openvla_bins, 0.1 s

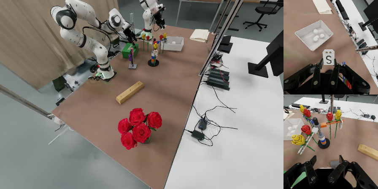R -68 -570 1156, 59 58 56, -22 79 -57, 87. L 249 -798 1241, 55 56 63, 47 42 -78, 43. Camera 882, -5 -60 -80

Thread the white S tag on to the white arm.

128 128 128 128 128 128 253 107 133 131 129 151 131 10
